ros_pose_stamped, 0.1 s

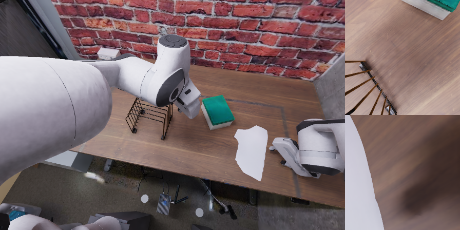R 452 -448 40, 24 39 -89, -47 -75 -46, 78. L 491 54 272, 2 -4 -100, -62 -78 2, 36. Camera 146 4 791, 50 9 -86, 19 -98 0
right_pose: {position: {x: 0.4518, y: -0.4481, z: 0.0396}, orientation: {x: -0.934, y: 0.268, z: -0.064, w: 0.225}}
right_gripper: {position: 0.0776}
left_pose: {position: {x: 0.4907, y: 0.0544, z: 0.2717}, orientation: {x: 0.944, y: -0.328, z: 0.016, w: 0.016}}
left_gripper: {position: 0.0361}

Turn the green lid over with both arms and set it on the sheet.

right_pose: {position: {x: 0.4531, y: -0.4511, z: 0.0697}, orientation: {x: -0.937, y: 0.256, z: -0.061, w: 0.231}}
right_gripper: {position: 0.0780}
left_pose: {position: {x: 0.5143, y: 0.0302, z: 0.2668}, orientation: {x: 0.929, y: -0.369, z: 0.017, w: 0.014}}
left_gripper: {position: 0.0367}
